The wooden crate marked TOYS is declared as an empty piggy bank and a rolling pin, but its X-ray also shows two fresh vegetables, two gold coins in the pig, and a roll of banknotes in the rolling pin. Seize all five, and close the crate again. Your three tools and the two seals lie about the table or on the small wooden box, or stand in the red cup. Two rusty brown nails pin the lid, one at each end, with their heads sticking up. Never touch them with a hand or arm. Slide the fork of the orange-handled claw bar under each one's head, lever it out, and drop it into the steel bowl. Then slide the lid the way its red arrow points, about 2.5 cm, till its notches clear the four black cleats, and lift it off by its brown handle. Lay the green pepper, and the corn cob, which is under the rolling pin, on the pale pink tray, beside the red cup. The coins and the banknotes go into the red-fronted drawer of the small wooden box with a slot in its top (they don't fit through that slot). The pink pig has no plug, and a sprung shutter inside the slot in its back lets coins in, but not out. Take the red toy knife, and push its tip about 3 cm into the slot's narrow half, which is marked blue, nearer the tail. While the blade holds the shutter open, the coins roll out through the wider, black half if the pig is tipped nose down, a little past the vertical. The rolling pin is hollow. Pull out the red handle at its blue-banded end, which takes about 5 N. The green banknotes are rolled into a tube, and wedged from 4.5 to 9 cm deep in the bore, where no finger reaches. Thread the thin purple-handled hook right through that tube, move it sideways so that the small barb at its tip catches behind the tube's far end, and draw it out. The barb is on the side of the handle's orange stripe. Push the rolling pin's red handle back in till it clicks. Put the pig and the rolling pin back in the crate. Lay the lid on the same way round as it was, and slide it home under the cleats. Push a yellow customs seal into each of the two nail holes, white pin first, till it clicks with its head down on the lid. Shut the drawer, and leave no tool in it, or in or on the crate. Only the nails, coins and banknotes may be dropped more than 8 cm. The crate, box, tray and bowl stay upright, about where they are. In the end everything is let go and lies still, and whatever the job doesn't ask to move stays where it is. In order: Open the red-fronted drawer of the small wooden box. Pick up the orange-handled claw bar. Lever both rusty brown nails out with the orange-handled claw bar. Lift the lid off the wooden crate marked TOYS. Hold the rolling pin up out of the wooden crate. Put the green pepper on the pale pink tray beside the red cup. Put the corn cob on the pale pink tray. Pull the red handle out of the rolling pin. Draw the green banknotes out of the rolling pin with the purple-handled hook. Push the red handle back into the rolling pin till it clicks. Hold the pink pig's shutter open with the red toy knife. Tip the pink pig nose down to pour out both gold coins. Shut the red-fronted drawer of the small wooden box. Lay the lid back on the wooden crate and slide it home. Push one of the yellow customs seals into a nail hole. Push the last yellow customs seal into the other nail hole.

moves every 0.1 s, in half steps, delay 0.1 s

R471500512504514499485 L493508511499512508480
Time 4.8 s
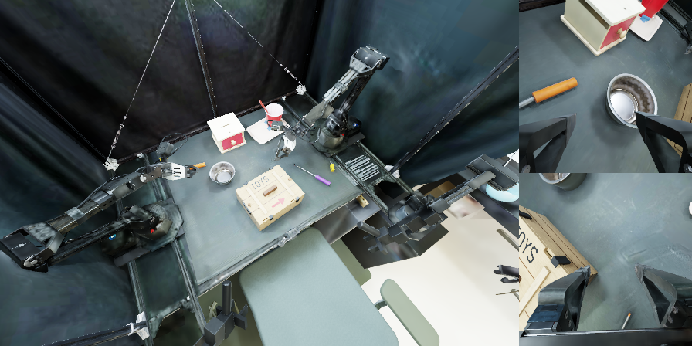C558 R520696390442579480517536592062 L431681364548565559412537531063

R445500524506528497485 L485516522500522516480
R440494520508524499492 L484510527499516510488
R429488526508528501500 L484508531497516508500
R420488531508534501500 L486508530500526512500
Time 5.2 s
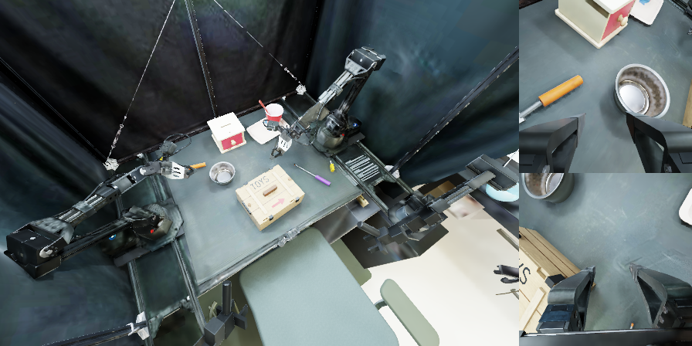C558 R514697393443581490529532590048 L429685366549570552414528542043

R433488528506528501500 L487504526499518510500
R431488530508530501500 L488506528499520510500
R422488531508534501500 L486510530500528516500
R435488527506528501500 L486506528502520512500
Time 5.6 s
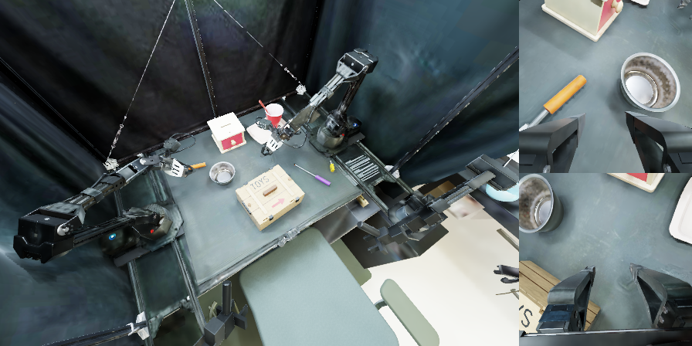C558 R504698397444582504545527585048 L427688369550576542420522555042

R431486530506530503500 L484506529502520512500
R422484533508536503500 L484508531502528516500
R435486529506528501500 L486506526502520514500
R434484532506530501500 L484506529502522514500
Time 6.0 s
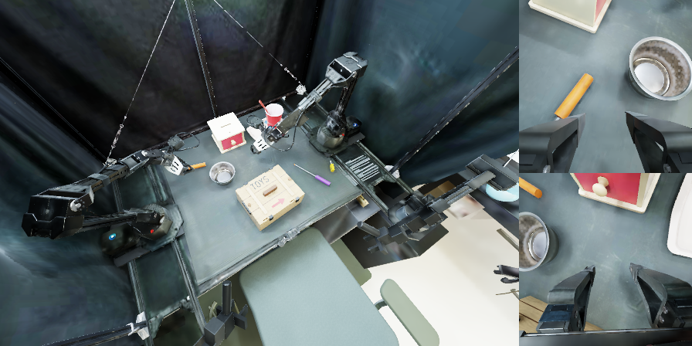C558 R494698402447583518560522577048 L424691373548581534427515567042

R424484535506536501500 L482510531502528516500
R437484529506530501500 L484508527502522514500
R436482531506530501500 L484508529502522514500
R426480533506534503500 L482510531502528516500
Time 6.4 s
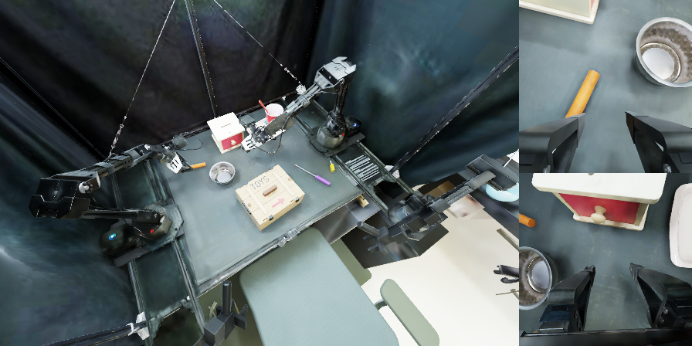C558 R484698406452583530572518567048 L422695376545585526437509577042

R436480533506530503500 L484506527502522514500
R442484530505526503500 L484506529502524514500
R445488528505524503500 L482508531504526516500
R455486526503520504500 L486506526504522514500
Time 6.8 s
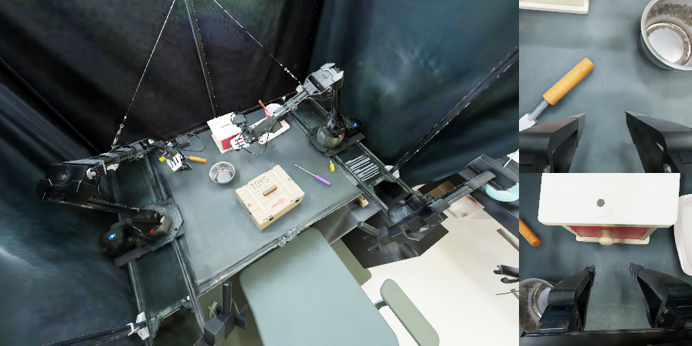C558 R475698410459582540582514556048 L420698380541590519450505587042

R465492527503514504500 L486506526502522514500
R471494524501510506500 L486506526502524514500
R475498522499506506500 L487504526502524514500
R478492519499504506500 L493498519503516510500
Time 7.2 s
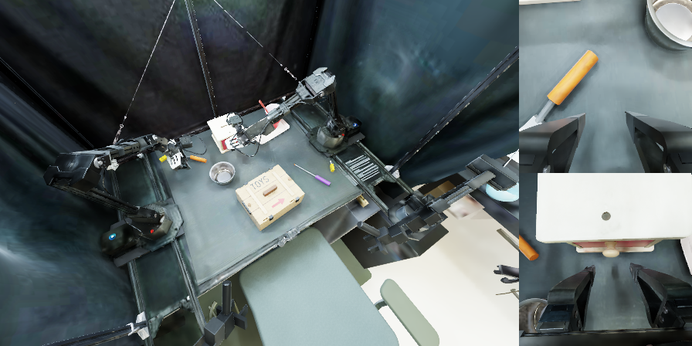C558 R471701413463582544586512550048 L417701383534593513462501593042

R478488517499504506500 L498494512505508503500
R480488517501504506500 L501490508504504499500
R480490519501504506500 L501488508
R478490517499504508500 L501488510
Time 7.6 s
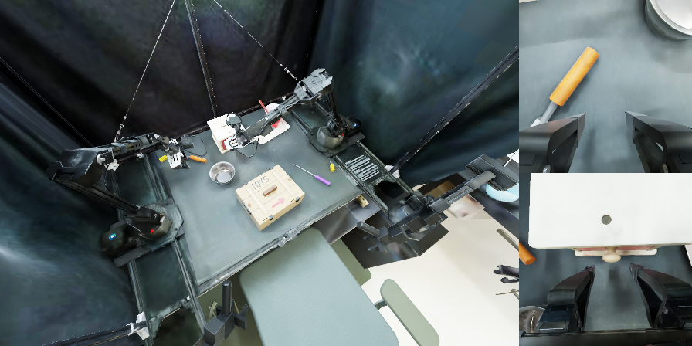C558 R470703414463582544586512550048 L416702384532594510467501595042

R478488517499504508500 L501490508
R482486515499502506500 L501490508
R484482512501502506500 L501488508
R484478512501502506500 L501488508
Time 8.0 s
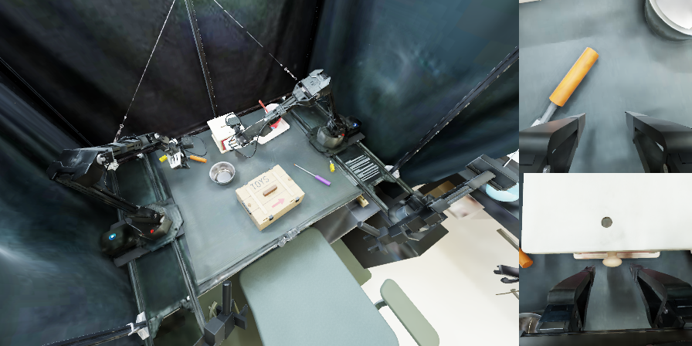C558 R469705415463582544586512550048 L416702384532594510468501595042

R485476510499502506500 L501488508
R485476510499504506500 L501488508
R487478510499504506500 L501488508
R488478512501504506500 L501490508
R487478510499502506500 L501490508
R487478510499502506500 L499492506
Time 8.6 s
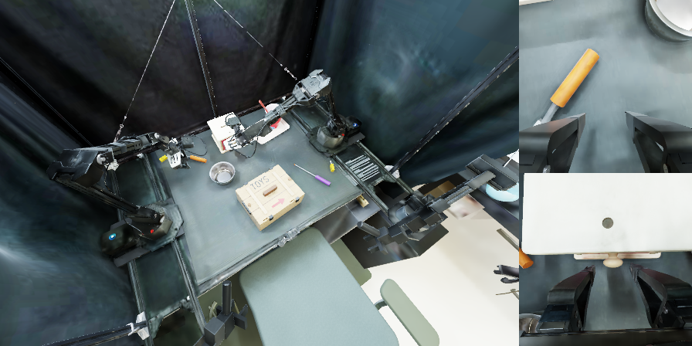C558 R468705415463581544586512550048 L416702384533594511468501595042

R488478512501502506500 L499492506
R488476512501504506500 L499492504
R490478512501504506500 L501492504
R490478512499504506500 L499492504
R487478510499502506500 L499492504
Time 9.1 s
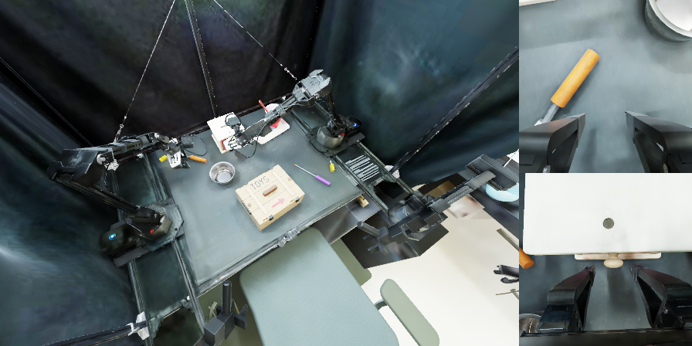C558 R468705415462581544586513550048 L416702384533594511468501595042

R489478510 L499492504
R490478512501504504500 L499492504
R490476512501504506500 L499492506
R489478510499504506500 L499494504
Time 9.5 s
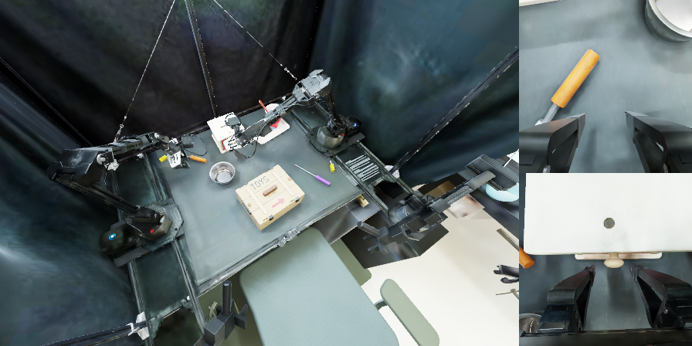C558 R468705415462581544586513550048 L416702384533594511468500595042

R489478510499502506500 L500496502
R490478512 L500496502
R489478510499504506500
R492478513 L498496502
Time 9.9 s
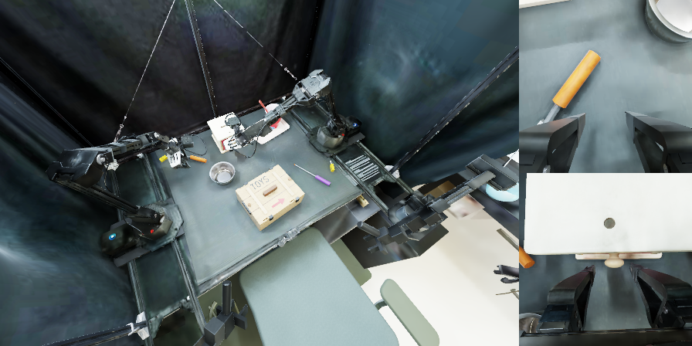C558 R468705415462581544586513550048 L416701385533594511468500595042

R489478510 L498496502
R490478512
R489478510
R490470514501504506500 L496472517502514502500
R489462520501506508500 L492448531500530502500
R488460518501504508500 L493458525500524502500
R487458522499504510500 L494478527498528500500
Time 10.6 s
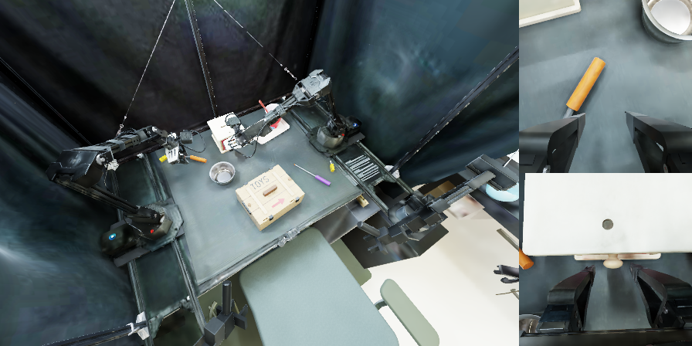C558 R468705415462581545586512550048 L416695388534594510478498597042

R487454524499506510500 L497494533498536500500
R489460522501506508500 L495502539496542501500
R490466518501504508500 L496508541496540503500
R490466514501504508500 L498510527496526503500
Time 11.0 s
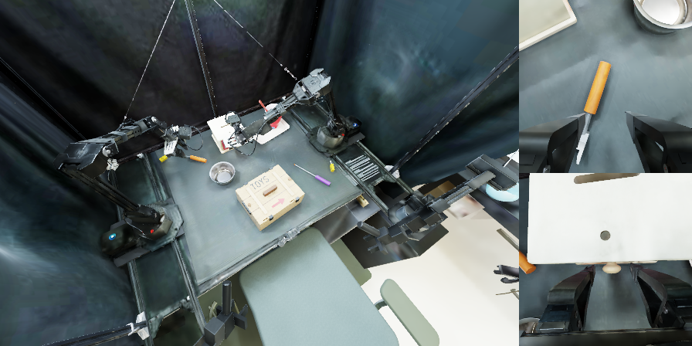C558 R468703417462581546586513549048 L415693394535594502500498600042

R490468512499504508500 L499518518498518500500
R490468512499502508500 L498522514498516500500
R489466510499502508500 L500526512498514500500
R491468511499504506500 L497522510498510500500
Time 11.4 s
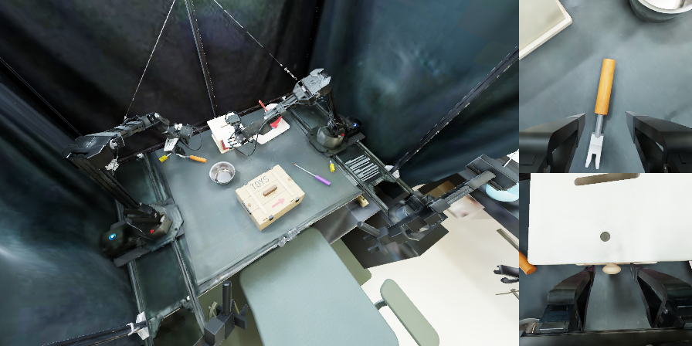C558 R468703417462580546586513549048 L415696398534594497513498599042

R492468513499504506500 L499520508498510500500
R491470511499502506500 L499518508498510500500
R490468512499502508500 L499518508498508500500
R491468511499504508500 L499518508498508500500
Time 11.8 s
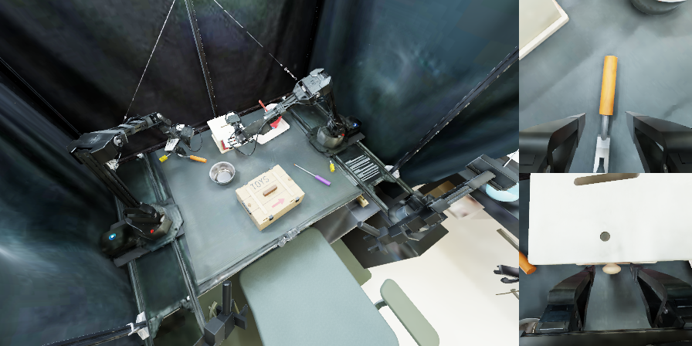C558 R468703417462580546586513549048 L415699400534594495520498598042

R492468513501504506500 L499514504498506500500
R492470513501504506500 L498508500
R491470511499502506500 L498504498
R490470512499502506500 L498504498
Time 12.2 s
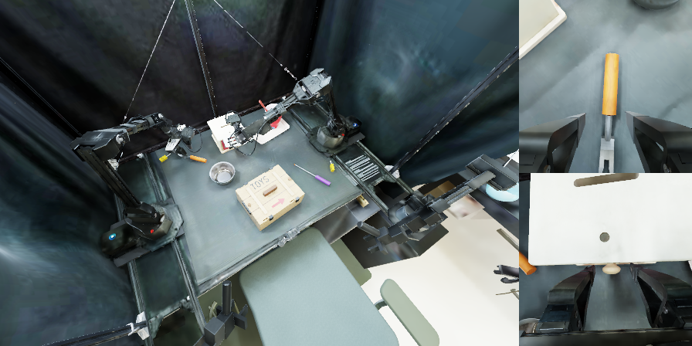C558 R468703417462580546587513548048 L415700401534594494523498597042

R490470512499502508500 L498504498
R491470509499502506500 L499504496
R491470511499504506500 L500504498
R491470511501502506500 L500504498
R491470511501502506500 L498506498
R492470513501502506500 L500504498
R491470511499502506500 L500504498
R491470511499502506500 L499504496
R490468514501504506500 L500504498
R492468513501504506500 L498504498
R490470512499502506500 L500504498
